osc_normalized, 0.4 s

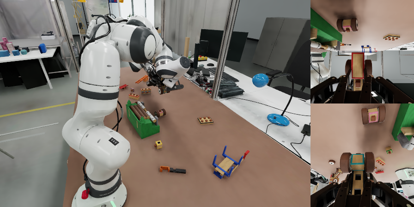R 479 8 229, -2 73 -68, -100 -4 -1, 32. L 478 36 198, 4 -96 -26, 100 5 -1, 31. Camera 53 -936 716, 30 79 -53, 93 -36 0

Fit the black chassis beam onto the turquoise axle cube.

[-0.065, 0.021, 0.039, -0.160, -0.002, -0.003, 1.00, -0.065, -0.005, 0.031, -0.146, 0.002, 0.001, 1.00]
